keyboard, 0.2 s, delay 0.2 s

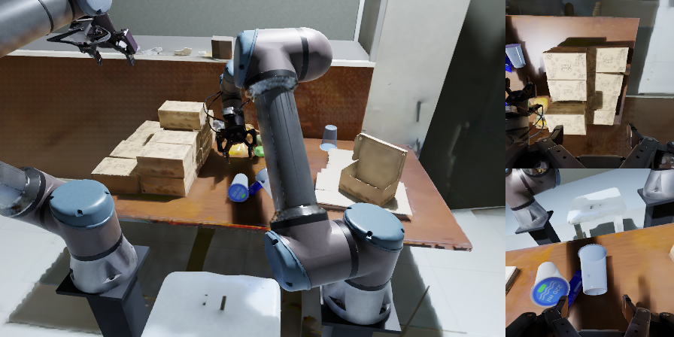R -46 567 954, 13 71 -69, -96 26 8, 76. L -382 229 916, 6 89 46, -99 1 10, 87. Camera 643, 0 53 85, 100 0 0

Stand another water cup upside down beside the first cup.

-
